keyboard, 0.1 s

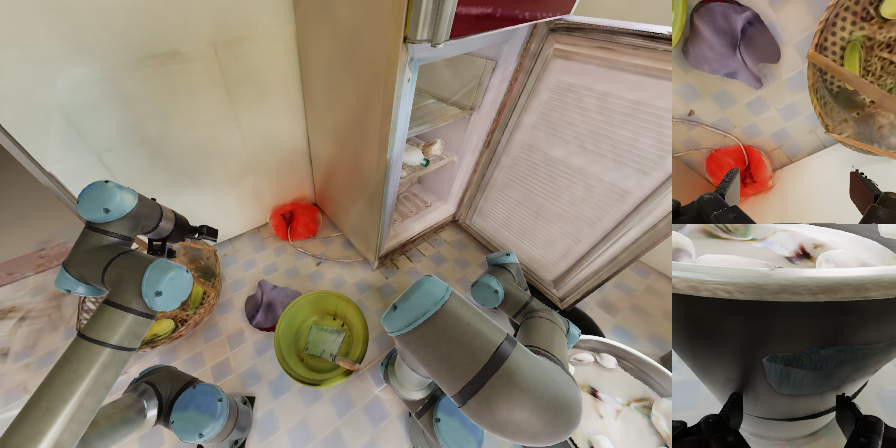R 556 798 216, 31 63 -71, -91 0 -40, 76. L -407 546 479, -1 88 48, -100 -1 0, 88. Camera 967, -2 72 70, 100 2 0

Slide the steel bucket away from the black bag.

R> d1 s1 x1
